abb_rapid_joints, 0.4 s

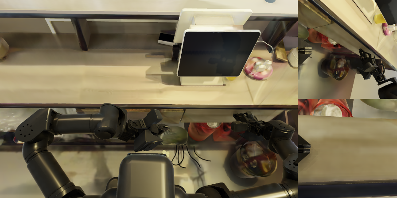R joints 52 -103 -10 -74 -15 -25 6, 492 -550 -73, 72 19 -67, 68 0 73, 0. L joints 86 139 93 -132 113 35 26, 334 -100 112, 28 -77 -57, -94 -34 0, 0. Camera -2 2 958, 51 -3 -86, -1 -100 2
T_ROB_R: MoveAbsJ [52.0,-102.5,-9.6,-74.4,-14.7,-25.1,5.7], vmax, fine, tool0;
T_ROB_R: g_MoveTo 0.0;
T_ROB_L: MoveAbsJ [85.8,138.9,93.3,-131.5,112.6,35.5,25.8], vmax, fine, tool0;
T_ROB_L: g_MoveTo 0.0;

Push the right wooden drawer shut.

T_ROB_R: MoveAbsJ [53.6,-103.7,-10.5,-73.5,-15.5,-25.5,5.0], vmax, fine, tool0;
